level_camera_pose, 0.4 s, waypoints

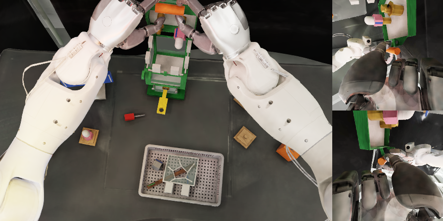R 29 571 414, -71 30 64, -7 87 -49, 19, tips -46 -79 197, -44 -106 196, -25 -77 96, -5 -80 91, 13 -87 82. L -13 576 421, 70 40 59, 8 -86 50, 35, tips -47 73 196, -45 117 197, -25 77 98, -4 79 93, 14 85 83. Camera 950, 0 95 30, 100 0 0
R507643354429530564493587451019t500500500i500500500m500500500r500500500l500500500 L497644355570540559508414550035t500500500i500500500m500500500r500500500l500500500

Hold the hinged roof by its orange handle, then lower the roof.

R507643354429530564493587451000 L493641352570540559508414550041t500499500i499502501
